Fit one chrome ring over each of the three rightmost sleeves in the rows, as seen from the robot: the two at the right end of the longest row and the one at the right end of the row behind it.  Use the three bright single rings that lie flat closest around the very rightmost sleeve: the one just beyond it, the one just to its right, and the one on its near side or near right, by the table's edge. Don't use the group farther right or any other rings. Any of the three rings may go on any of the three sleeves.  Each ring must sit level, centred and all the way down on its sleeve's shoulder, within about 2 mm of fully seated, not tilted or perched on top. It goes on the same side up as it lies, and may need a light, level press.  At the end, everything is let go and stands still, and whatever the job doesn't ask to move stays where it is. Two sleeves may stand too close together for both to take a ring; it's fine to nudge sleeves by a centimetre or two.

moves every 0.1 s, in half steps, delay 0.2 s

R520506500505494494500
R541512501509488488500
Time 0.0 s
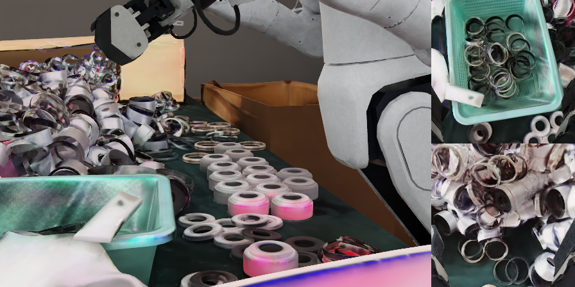C512 R442518580426560471464502593121e558510622 L467511435418557505504498600120e585504464

R574522501516478478500
R601532503521470468500
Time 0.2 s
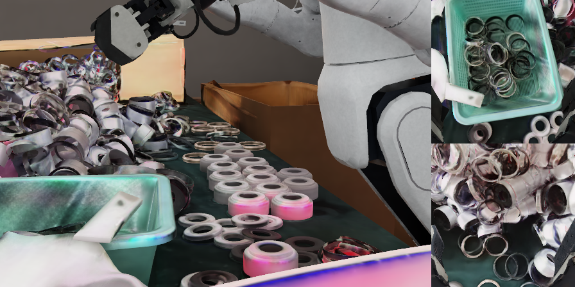C512 R445519580429563470462501592121e558509623 L467511435418557505504498600120e585504464

R612532504524466466500
R619532506526466465500e490466581
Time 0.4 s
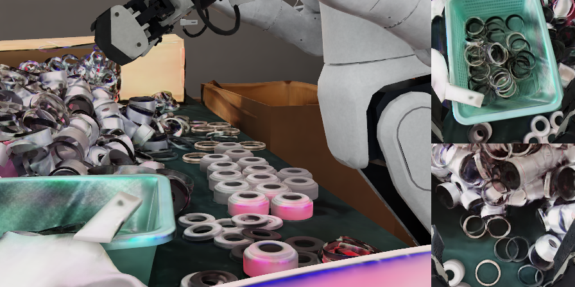C512 R454522579439572468453499588121e559508626 L467511435418557505504498600120e585504464

R608530502524468469500e458432629
R596530506523470472500
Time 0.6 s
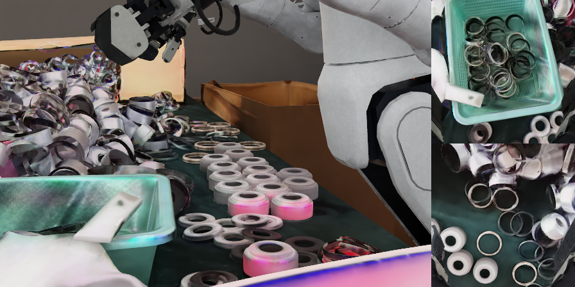C512 R466526580453582468442499582121e559505633 L467511435418557505504498600120e585504464

R567520508520478480500
R542510505511486489500e456448554
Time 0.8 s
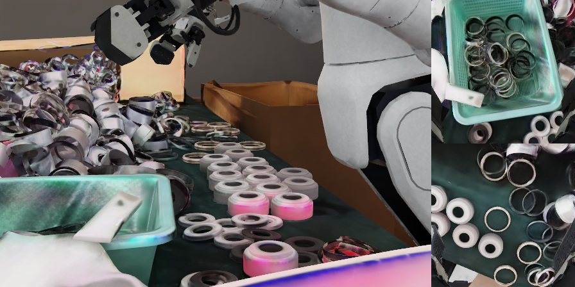C512 R480530580470591471432501573121e554497647 L467511435418557505504498600120e585504464

R518504504506492495500
R504500502
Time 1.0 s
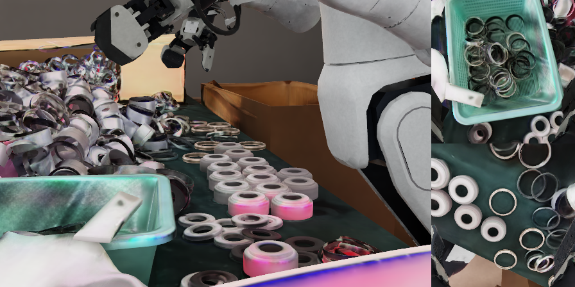C512 R483531580475593473429501570121e550493652 L467511435418557505504498600120e585504464

hold
hold
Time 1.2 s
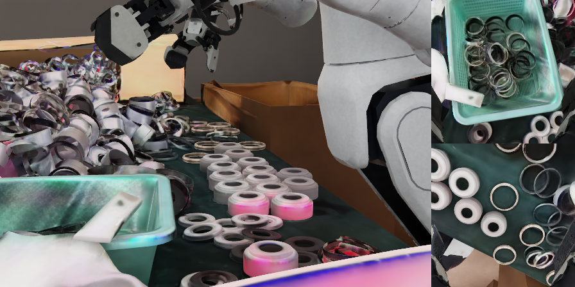C512 R485531580477594474427501569121e548490655 L467511435418557505504498600120e585504464

hold
R502520503502504496494
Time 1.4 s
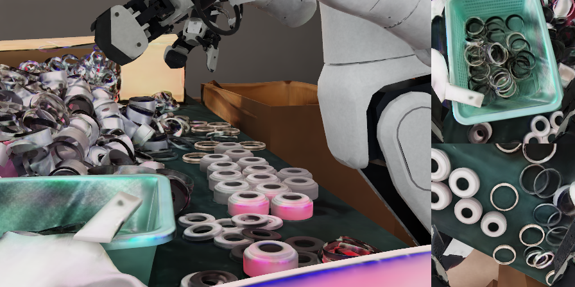C512 R485531580477594474427501569121e548490655 L467511435418557505504498600120e585504464

R504538505505506494494
R508570507510512487482e476498498
R512592509514518482485e467502493
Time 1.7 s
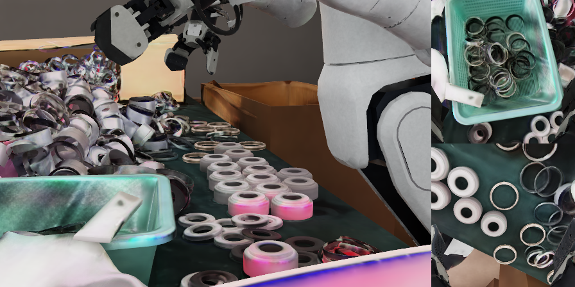C512 R485534581478595476428501570118e548490655 L467511435418557505504498600120e585504464

R512608516518518478475
R511612511518520478482
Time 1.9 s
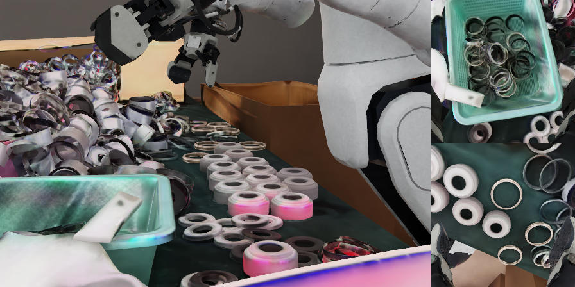C512 R486542581482596481433502574107e546491654 L467511435418557505504498600120e585504464

R512602509517518479485e471520469
R512590506514516482493e466510476
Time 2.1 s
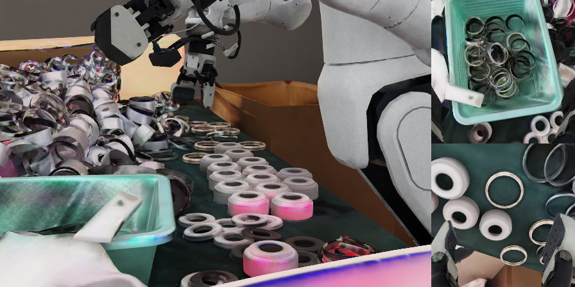C512 R487553583488599489438502579091e543493651 L467511435418557505504498600120e585504464

R503562508509510488500
R502540503505506491500
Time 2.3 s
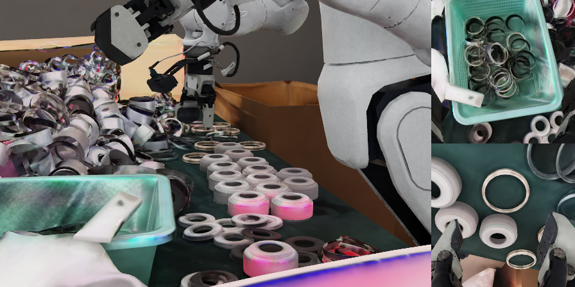C512 R489566584497600496445501584081e540495647 L467511435418557505504498600120e585504464

R500518500
R499506498e488494504
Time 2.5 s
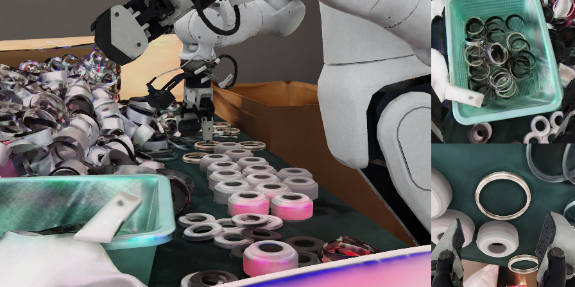C512 R489570585499600498447501585081e539496646 L467511435418557505504498600120e585504464

Re489492509
hold
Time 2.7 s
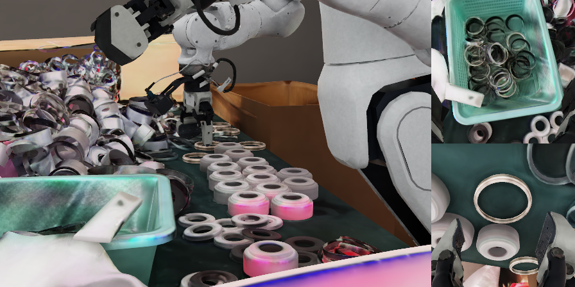C512 R489571585501600498448502585081e538497645 L467511435418557505504498600120e585504464

hold
hold
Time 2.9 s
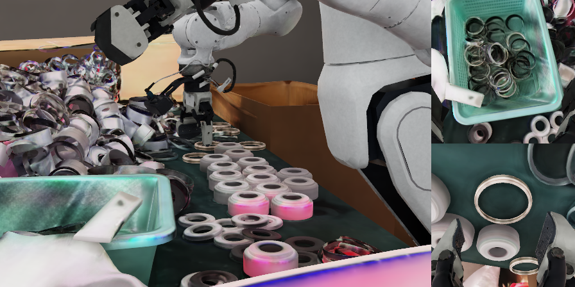C512 R489571585501600499447501585081e537496646 L467511435418557505504498600120e585504464

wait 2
R502514499
R503524500
R504526499
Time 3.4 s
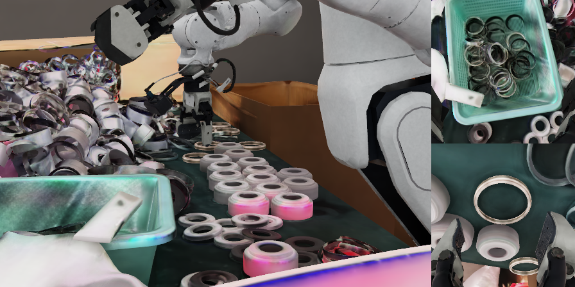C512 R489572585500600499448501585081e537496646 L467511435418557505504498600120e585504464

R503522500e485490507
R502516499e479486512
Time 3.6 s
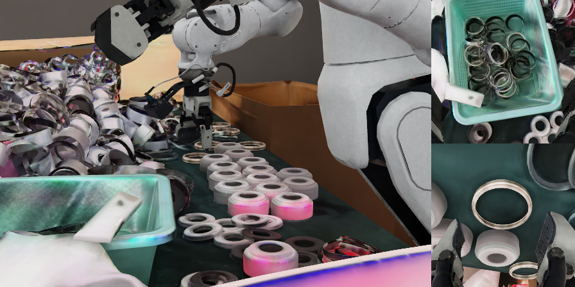C512 R489575585500600499448501585081e537496645 L467511435418557505504498600120e585504464

R498512504
R498512501
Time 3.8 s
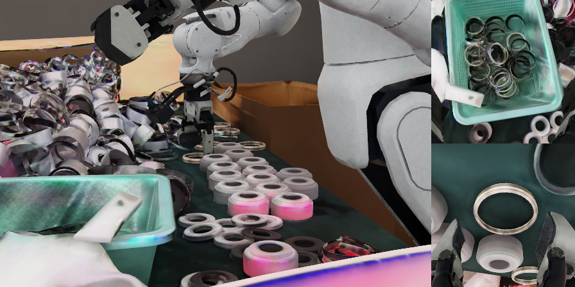C512 R490576584501600498448502585081e536496645 L467511435418557505504498600120e585504464

R500514500
R502514499e485492504
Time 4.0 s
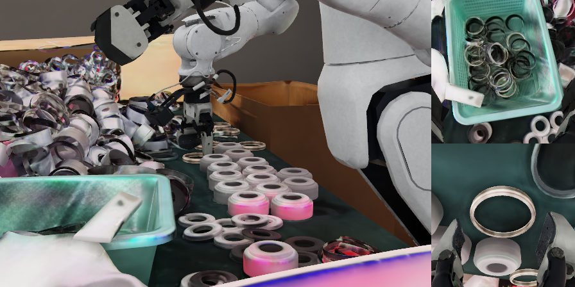C512 R489578585500600499448501585081e535495646 L467511435418557505504498600120e585504464

R502510499e482488506
R497502502501500502475
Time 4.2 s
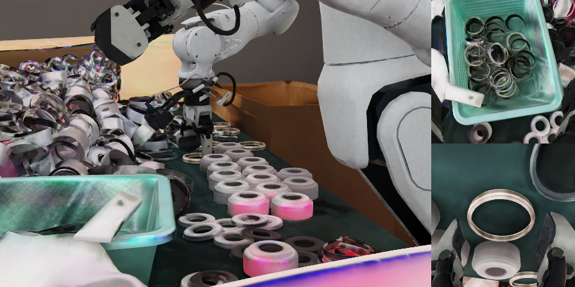C512 R489579585501600498448502585081e535495646 L467511435418557505504498600120e585504464

R497500500501500502475
R500500500500500500485
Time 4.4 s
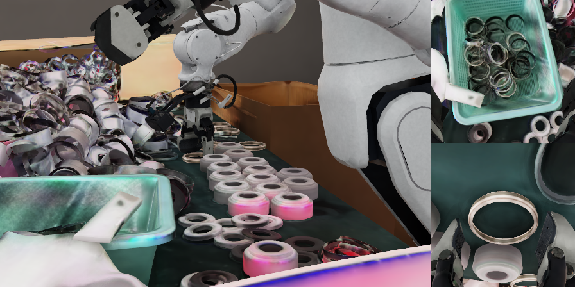C512 R489580585501600499448501585076e533494646 L467511435418557505504498600120e585504464

R500498500500500500486
R500498500500500500486
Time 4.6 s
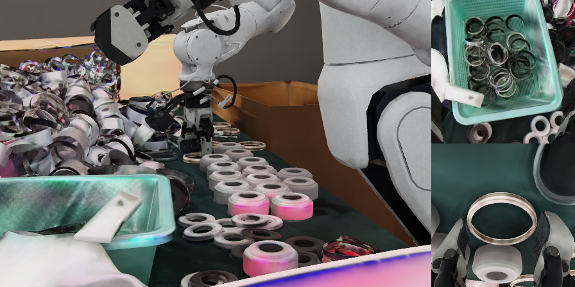C512 R489580585500600499448501585071e533494646 L467511435418557505504498600120e585504464

R500500500500500500486
R492472499
R484444495
R486442488500496503490
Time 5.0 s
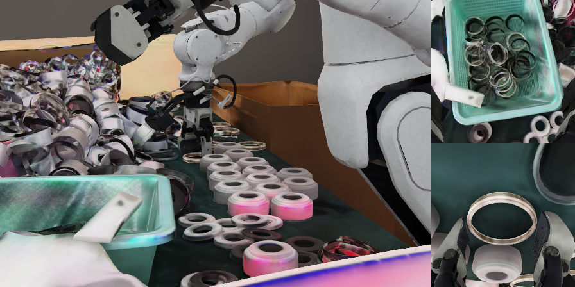C512 R489579585501600499448501585071e532494646 L467511435418557505504498600120e585504464

R499454483500490503490
R515474468498478501490e468482502
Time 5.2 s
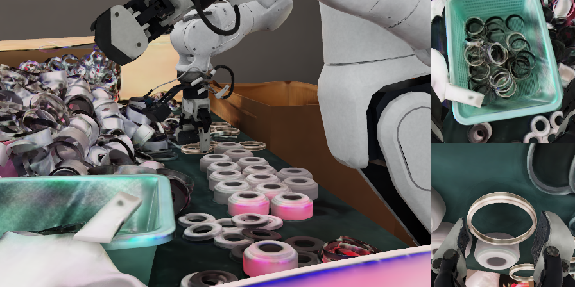C512 R488572584500600499447501585071e531492647 L467511435418557505504498600120e585504464

R524486453498470501490e461486492
R530494441500460500490
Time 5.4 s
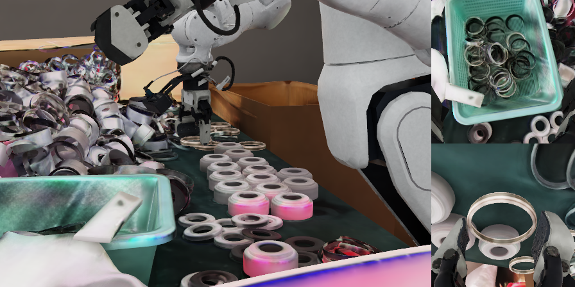C512 R489569582500600499443501582071e529491647 L467511435418557505504498600120e585504464

R536498429500452500490
R537504431500456500490
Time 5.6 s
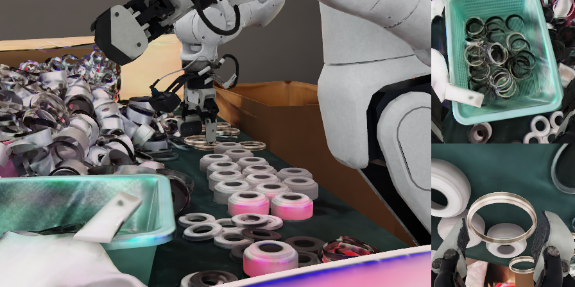C512 R492568576500600499431501572071e525491645 L467511435418557505504498600120e585504464

R533510439500462500490e463504463
R522514457500474500490e464494473
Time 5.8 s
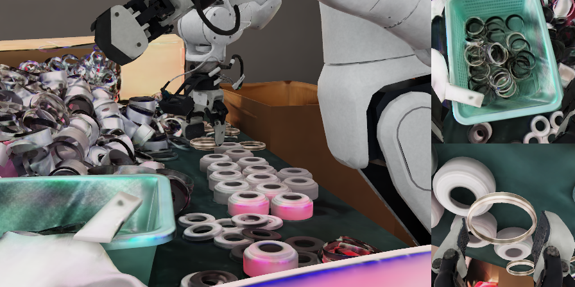C512 R496569570500600499422501562071e523492642 L467511435418557505504498600120e585504464

R510514474500482500490
R503508488500490500490
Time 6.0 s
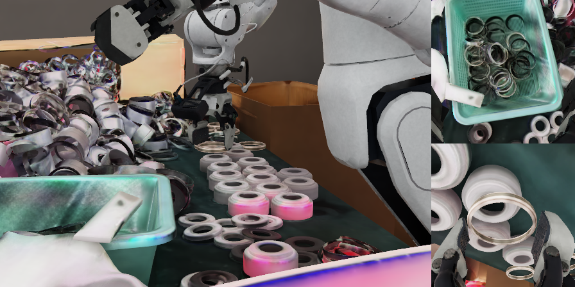C512 R499570563501600499414501551071e519492638 L467511435418557505504498600120e585504464

R502502496
hold
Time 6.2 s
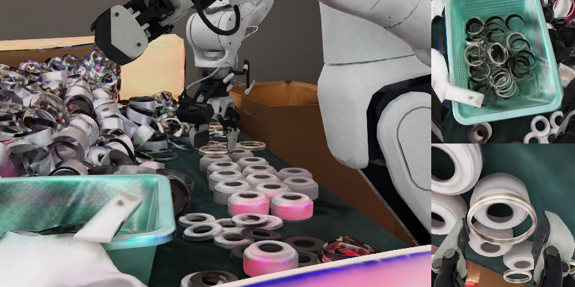C512 R500571562501600499412501548071e518492637 L467511435418557505504498600120e585504464

hold
hold
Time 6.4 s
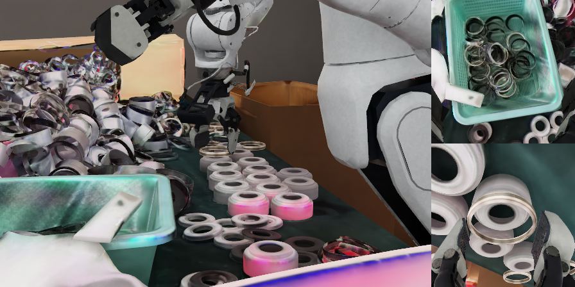C512 R500571562501600499412501548071e518492637 L467511435418557505504498600120e585504464

R499508498504500499490
R499516496508500497490
R500516497
R500512500e476486496
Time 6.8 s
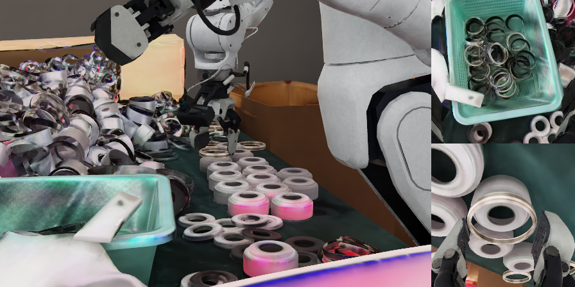C512 R500572562502600501412501548071e518493636 L467511435418557505504498600120e585504464

R500510500e473480498
R494508505
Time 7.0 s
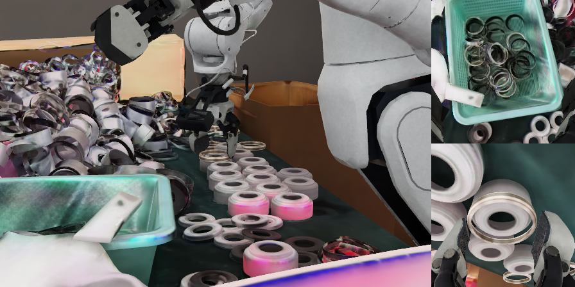C512 R500574561503600502412501548071e517493634 L467511435418557505504498600120e585504464

R491506505
R490504503
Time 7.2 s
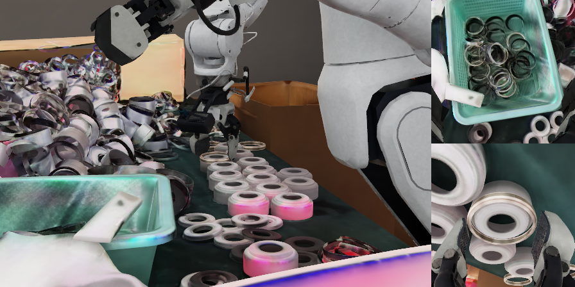C512 R500575561502600502412501547071e514491634 L467511435418557505504498600120e585504464

R490504503e479484499
R496508501e478482497
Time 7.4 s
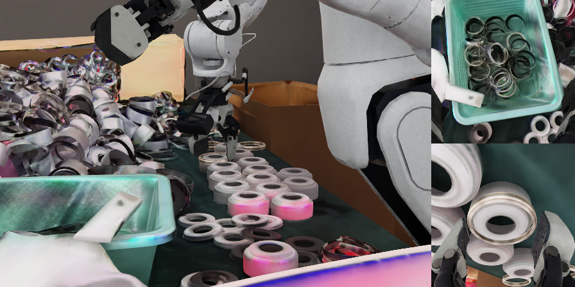C512 R499575562502600502412501547071e513490634 L467511435418557505504498600120e585504464

R495510504
R498510504
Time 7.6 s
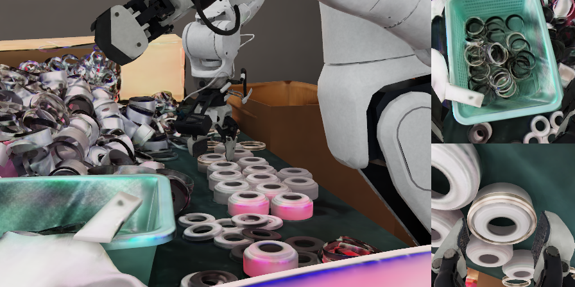C512 R499575561503600502412501547071e512490634 L467511435418557505504498600120e585504464

R500508500
R501506502e485488497
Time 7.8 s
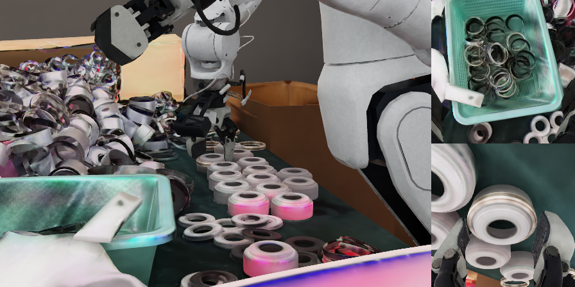C512 R498576562502600502412501547071e511489633 L467511435418557505504498600120e585504464

R501502502500500500514e482484499
R499500506501500502511
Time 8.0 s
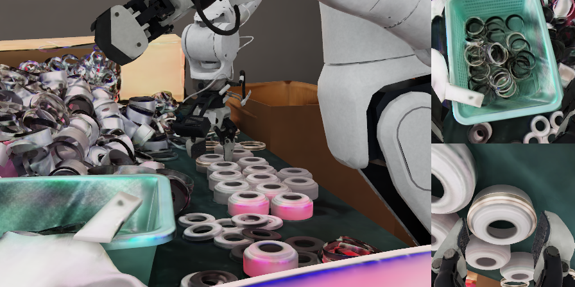C512 R498576561502600502412501548071e510488633 L467511435418557505504498600120e585504464

R501500504503500500507
R500498500
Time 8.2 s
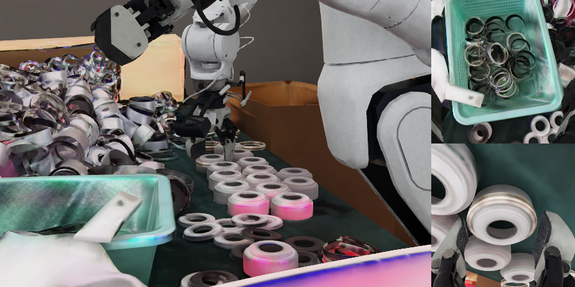C512 R498577562502600502412501548080e509487633 L467511435418557505504498600120e585504464

hold
hold
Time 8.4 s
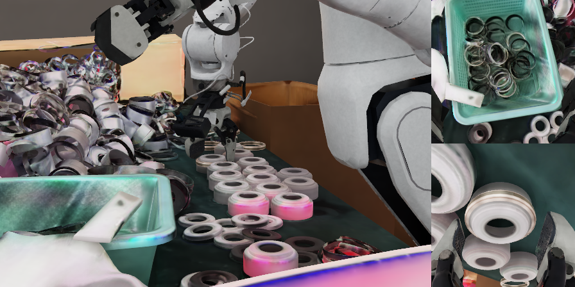C512 R498576562502600503412501547080e509487633 L467511435418557505504498600120e585504464

hold
R501478502
R501454502
R498458517498502501494
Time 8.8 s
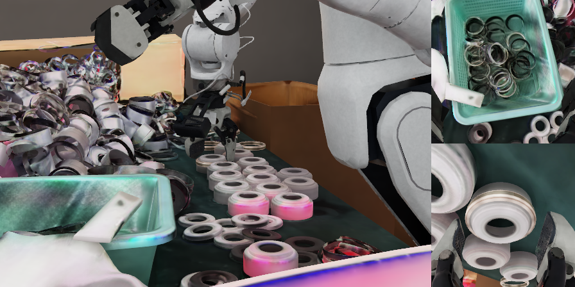C512 R499576562502600503412500547080e508486633 L467511435418557505504498600120e585504464

R494474535497502502494
R497486574497504500481e509454567
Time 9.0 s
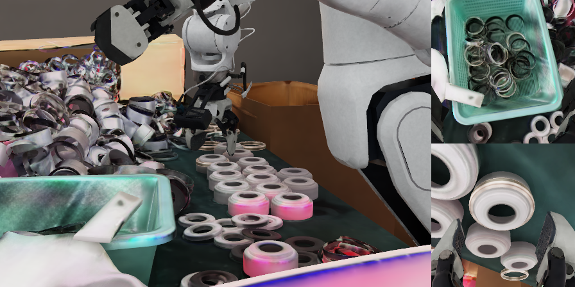C512 R498570563502600503412500547079e508484636 L467511435418557505504498600120e585504464

R495490598497504500484e521444582
R489494623501506502474
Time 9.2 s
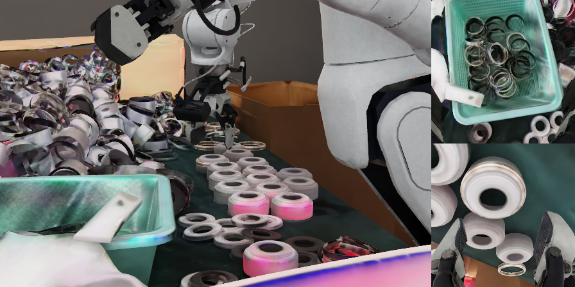C512 R498569567502600502412501548073e509482640 L467511435418557505504498600120e585504464

R494498626498506501481
R496500632498506501472
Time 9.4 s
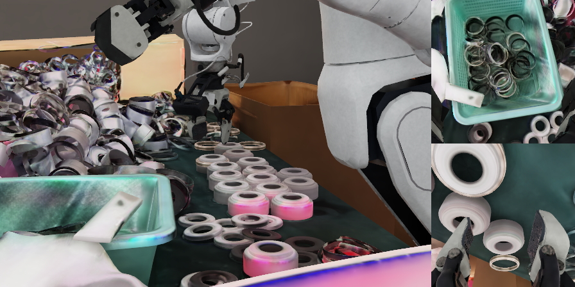C512 R497568581501600501413500550054e513474651 L467511435418557505504498600120e585504464

R496500632500508500480
R497504616500508500488
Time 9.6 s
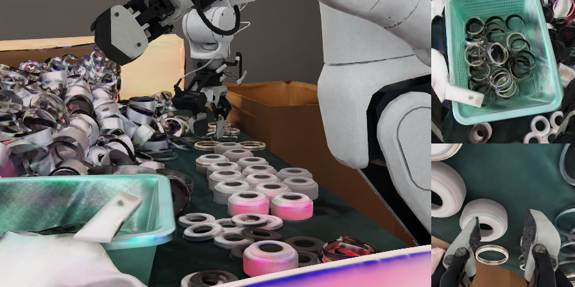C512 R496568595500600500414501551037e519468659 L467511435418557505504498600120e585504464

R497510604500506500500
R499514577
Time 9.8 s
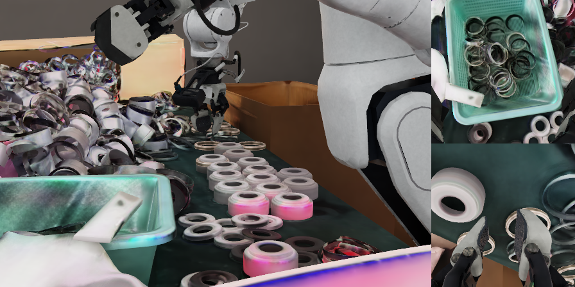C512 R495568606500600499415501553026e524462665 L467511435418557505504498600120e585504464

R502516554502504499500
R503510523
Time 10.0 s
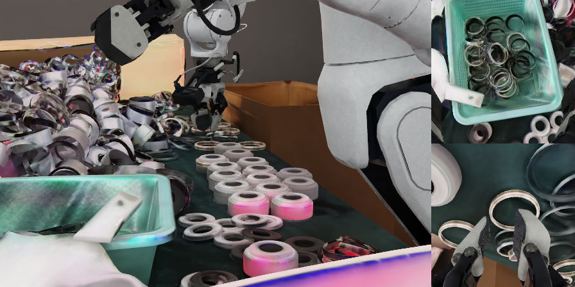C512 R495570615500600499416500554025e527459668 L467511435418557505504498600120e585504464

R503504510
hold
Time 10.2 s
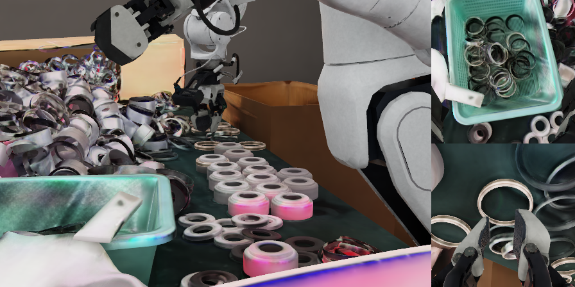C512 R495571617500600499416501555025e528458668 L467511435418557505504498600120e585504464

hold
R503518500
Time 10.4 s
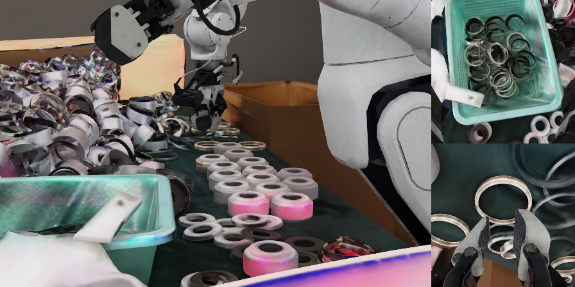C512 R495571618500600499416501555025e528458668 L467511435418557505504498600120e585504464

R504536499
R504540499
R503534500
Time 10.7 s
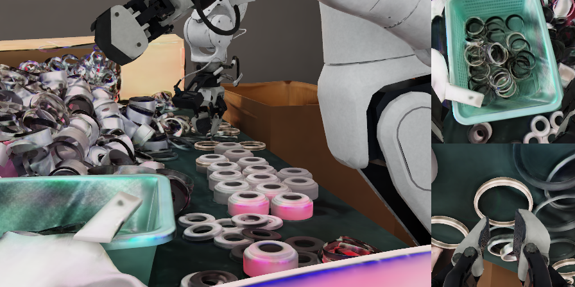C512 R495573618500600499417501555025e528459668 L467511435418557505504498600120e585504464

R505520496
R511508491
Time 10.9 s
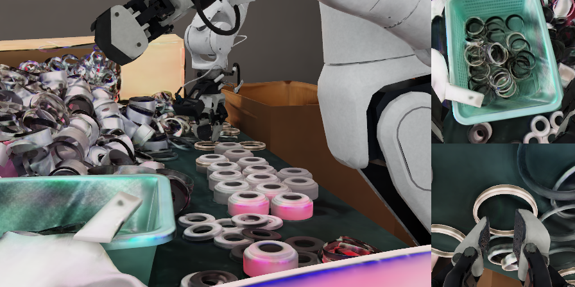C512 R495578618501600499417501555025e527461667 L467511435418557505504498600120e585504464

R516502485
R523500477
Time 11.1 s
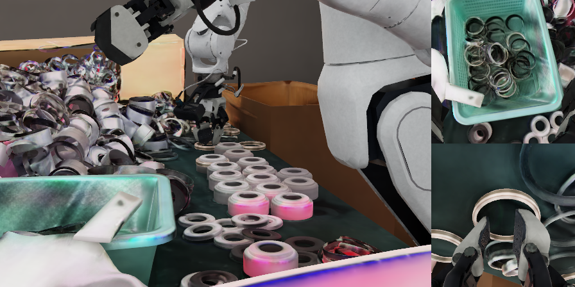C512 R496579618501600499417501555025e527462666 L467511435418557505504498600120e585504464

R524500476
R521500478
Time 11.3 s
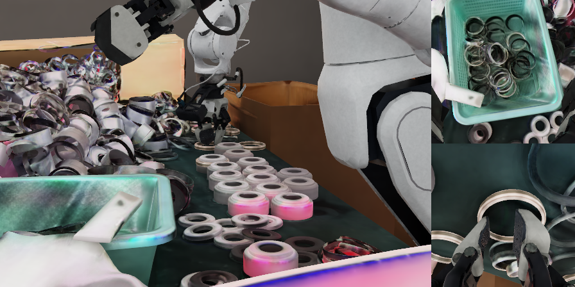C512 R498579616500600499417501556025e527462666 L467511435418557505504498600120e585504464

R508488491
R497478500
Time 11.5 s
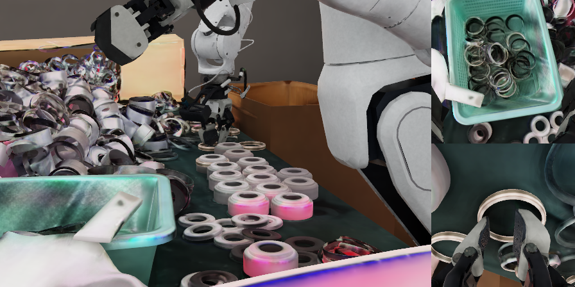C512 R500579614500600499417501555025e527463666 L467511435418557505504498600120e585504464

R489470506498500501525
R488468504498500501525
